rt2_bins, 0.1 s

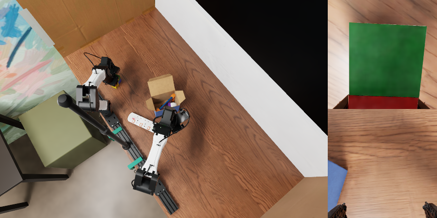R 316 -90 193, 63 -2 -78, -6 -100 -3, 58. L 149 405 62, 17 8 -98, 51 -86 2, 36. Camera 56 -272 1349, 19 24 -95, 81 -59 1

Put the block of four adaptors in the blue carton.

0 128 128 128 128 128 128 96 124 127 139 130 127 126 255
